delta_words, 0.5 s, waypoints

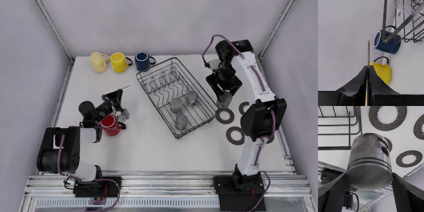R 260 754 486, -1 100 2, 87 -1 49, 59. L -198 775 533, 72 0 69, 26 93 -27, 2. Camera 954, -3 86 51, 100 3 0

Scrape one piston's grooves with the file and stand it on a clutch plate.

R right 33 down 5 away 6 tipnear 1 cw 29 tipleft 1 close 41 L right 0 cw 1 close 2
